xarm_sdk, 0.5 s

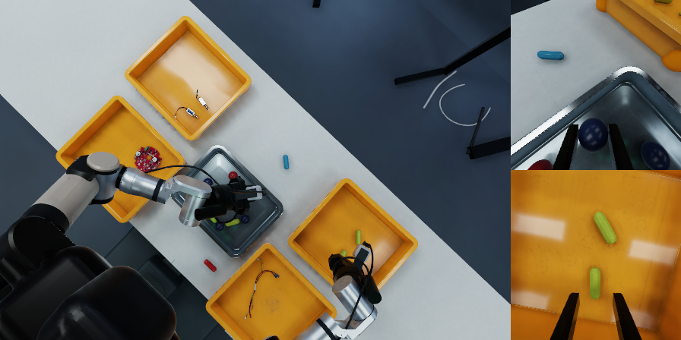R 438 -421 55, 26 5 -96, 22 -98 1, 38. L 381 -30 53, 51 -40 -76, -61 -79 0, 33. Camera 410 -26 1190, 4 4 -100, 70 -72 0
right.set_servo_cartesian([438.1, -421.3, 55.3, 179.6, -15.2, 12.6])
right.set_gripper_position(587)
left.set_servo_cartesian([381.3, -30.2, 53.4, 179.9, -40.3, -37.8])
left.set_gripper_position(505)

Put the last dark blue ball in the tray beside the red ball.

right.set_servo_cartesian([441.7, -419.4, 25.5, 179.7, -15.1, 12.3])
right.set_gripper_position(592)
left.set_servo_cartesian([379.4, -31.7, 29.8, 179.8, -40.1, -38.0])
left.set_gripper_position(344)
